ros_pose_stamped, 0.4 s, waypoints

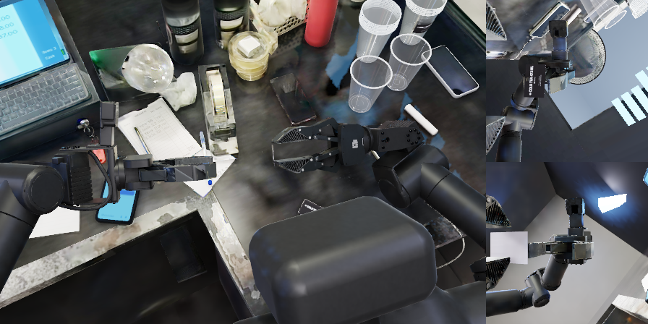R 373 -55 217, -3 97 22, -80 11 -59, 33. L 382 63 211, -11 -99 -7, -60 1 80, 80. Camera -27 110 981, 46 -11 -88, -23 -97 0
right_pose: {position: {x: 0.3733, y: -0.0551, z: 0.2174}, orientation: {x: -0.564, y: 0.267, z: 0.360, w: 0.694}}
right_gripper: {position: 0.0326}
left_pose: {position: {x: 0.3824, y: 0.0625, z: 0.2105}, orientation: {x: 0.682, y: -0.267, z: 0.175, w: 0.657}}
left_gripper: {position: 0.0804}

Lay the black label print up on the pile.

right_pose: {position: {x: 0.3762, y: -0.0505, z: 0.2165}, orientation: {x: -0.537, y: 0.239, z: 0.367, w: 0.721}}
right_gripper: {position: 0.0255}
left_pose: {position: {x: 0.3868, y: 0.0351, z: 0.2170}, orientation: {x: 0.683, y: -0.279, z: 0.168, w: 0.653}}
left_gripper: {position: 0.0808}
